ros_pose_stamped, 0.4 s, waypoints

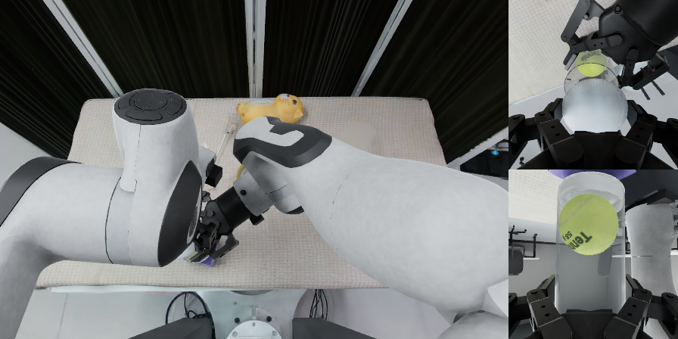R 281 140 197, -51 80 -31, -84 -53 1, 72. L 277 135 280, -23 10 -97, -41 -91 0, 73. Camera 179 1 848, 38 -1 -92, 0 -100 1
right_pose: {position: {x: 0.2810, y: 0.1401, z: 0.1974}, orientation: {x: -0.707, y: 0.393, z: 0.517, w: 0.280}}
right_gripper: {position: 0.0725}
left_pose: {position: {x: 0.2765, y: 0.1351, z: 0.2800}, orientation: {x: -0.970, y: 0.207, z: 0.126, w: 0.025}}
left_gripper: {position: 0.0733}

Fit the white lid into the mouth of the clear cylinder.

right_pose: {position: {x: 0.2811, y: 0.1401, z: 0.1975}, orientation: {x: -0.707, y: 0.393, z: 0.517, w: 0.280}}
right_gripper: {position: 0.0323}
left_pose: {position: {x: 0.2764, y: 0.1354, z: 0.2798}, orientation: {x: -0.970, y: 0.208, z: 0.120, w: 0.026}}
left_gripper: {position: 0.0334}
